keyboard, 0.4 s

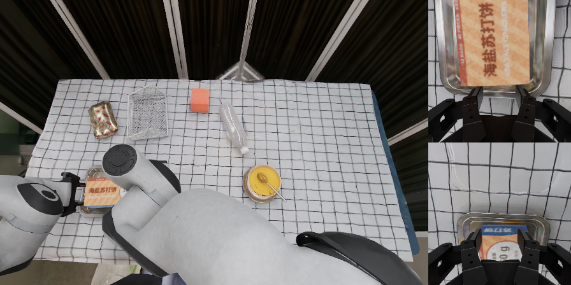R -216 768 148, -10 99 3, 2 3 -100, 50. L -445 805 124, 12 98 15, 0 16 -99, 46. Camera 855, 1 93 37, 100 -1 0

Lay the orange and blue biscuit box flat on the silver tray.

R> d39 r4 w30 i4 q15 l3 x1 L> r8 x1
